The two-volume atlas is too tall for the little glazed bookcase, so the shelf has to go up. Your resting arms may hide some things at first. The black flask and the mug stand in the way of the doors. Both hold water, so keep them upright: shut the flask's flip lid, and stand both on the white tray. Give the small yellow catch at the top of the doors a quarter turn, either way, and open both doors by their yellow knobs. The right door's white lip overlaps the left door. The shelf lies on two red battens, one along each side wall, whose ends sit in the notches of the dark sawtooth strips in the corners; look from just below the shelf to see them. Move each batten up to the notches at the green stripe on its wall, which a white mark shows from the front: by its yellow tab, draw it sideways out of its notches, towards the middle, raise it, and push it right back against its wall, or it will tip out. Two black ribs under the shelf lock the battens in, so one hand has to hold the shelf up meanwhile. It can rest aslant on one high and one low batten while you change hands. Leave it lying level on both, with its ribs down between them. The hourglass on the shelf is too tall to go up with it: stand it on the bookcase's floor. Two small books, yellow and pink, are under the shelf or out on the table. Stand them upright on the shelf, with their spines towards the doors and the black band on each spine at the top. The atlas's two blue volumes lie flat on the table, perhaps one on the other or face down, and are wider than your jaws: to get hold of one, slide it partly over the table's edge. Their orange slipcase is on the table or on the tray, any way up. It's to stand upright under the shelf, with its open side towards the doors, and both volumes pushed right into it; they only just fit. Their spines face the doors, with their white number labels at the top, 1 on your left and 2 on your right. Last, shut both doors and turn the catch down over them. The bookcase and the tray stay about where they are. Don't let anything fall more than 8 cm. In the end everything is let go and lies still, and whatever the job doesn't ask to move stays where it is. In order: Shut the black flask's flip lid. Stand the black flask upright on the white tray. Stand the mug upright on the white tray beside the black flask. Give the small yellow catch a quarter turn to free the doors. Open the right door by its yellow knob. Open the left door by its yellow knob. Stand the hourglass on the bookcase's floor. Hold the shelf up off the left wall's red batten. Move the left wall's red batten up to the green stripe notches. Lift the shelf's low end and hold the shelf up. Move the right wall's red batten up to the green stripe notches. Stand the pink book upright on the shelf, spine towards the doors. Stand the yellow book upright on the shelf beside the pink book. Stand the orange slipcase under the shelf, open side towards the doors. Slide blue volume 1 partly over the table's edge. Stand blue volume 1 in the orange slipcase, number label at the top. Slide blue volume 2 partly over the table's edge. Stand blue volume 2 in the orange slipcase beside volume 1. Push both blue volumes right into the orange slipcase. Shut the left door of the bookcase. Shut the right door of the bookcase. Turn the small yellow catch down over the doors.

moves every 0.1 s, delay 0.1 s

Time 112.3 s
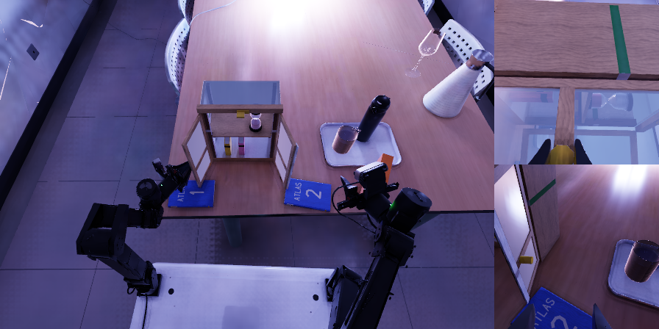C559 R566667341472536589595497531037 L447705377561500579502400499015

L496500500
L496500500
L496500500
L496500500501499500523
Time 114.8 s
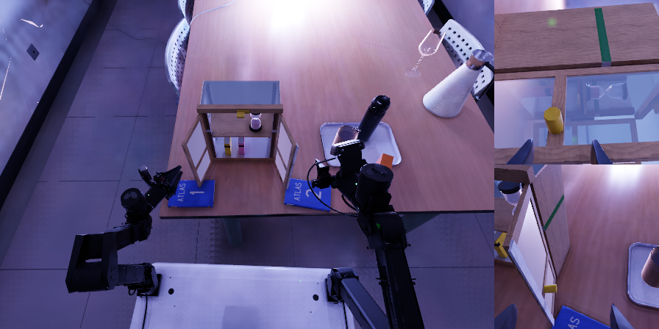C559 R548657350479542588598505521061 L438701367560502580513401494038

R476486517501515504500 L494493492502502514500
R475487517502515504500 L494493492502501514500
R474487517503515505500 L494493492503501514500
R474489517504515505500 L494494492503502514500
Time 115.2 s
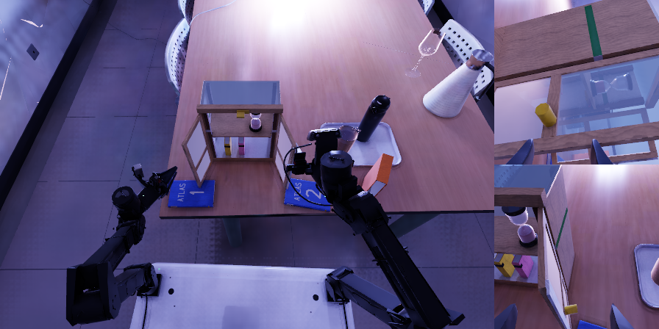C559 R535653356490543590599508507061 L435697364559508580529405488038

R473490517504515505500 L494493491503502514500
R473491517504514504500 L494492491503502514500
R473495518505512504500 L494492491503501514500
R474499519506511503500 L494492491503501514500
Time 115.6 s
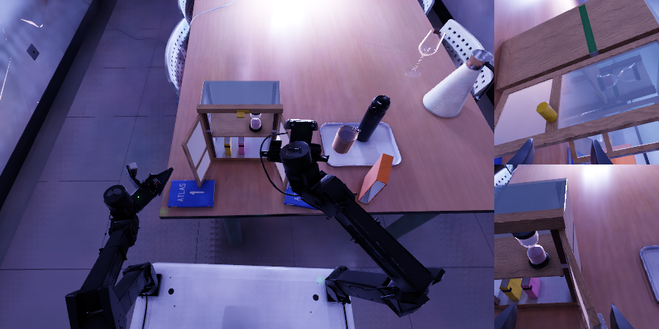C559 R523651363502540592599511493061 L431693361558514581545412483038

R473500519506509503500 L495492491502502514500
R476504521507507502500 L495492491502502514500
R479508522508504501500 L494492491503502514500
R480511523508503499500 L494492491503502513500
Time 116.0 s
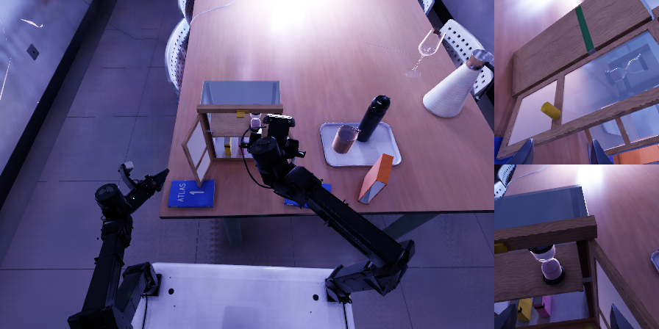C559 R512655372508535593598513486061 L428689358555519581559422478038

R482515523508501496500 L495491491503502513500
R485518523509501495500 L495491491503502513500
R488518523510501494500 L495491490503502513500
R490519523511502493500 L494491490503502514500
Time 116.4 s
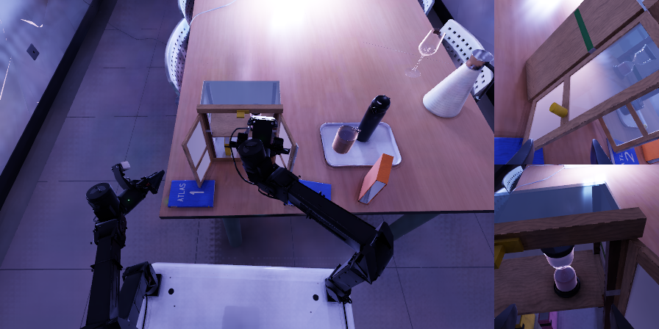C559 R504664381508528596599509489061 L425685356552524582571435474038

R490520522512504492500 L494490490504502514500
R491519520512505492500 L495491491503502513500
R497507511509504495500 L495489489504502515500
R502496502505502499500 L493486487505502518500
